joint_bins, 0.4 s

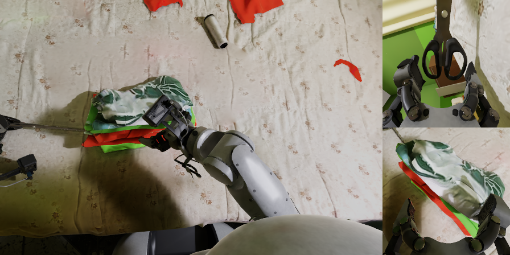R joints -82 -96 51 -95 -94 -11 46, 380 149 131, 52 61 -60, 77 -64 1, 121. L joints 78 -39 -43 -38 112 55 26, 394 544 68, 97 -19 -17, -12 24 -96, 81. Camera 148 198 854, 28 -19 -94, -6 -98 18

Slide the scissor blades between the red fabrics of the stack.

128 128 128 128 128 128 128 253 143 128 105 111 152 121 114 85
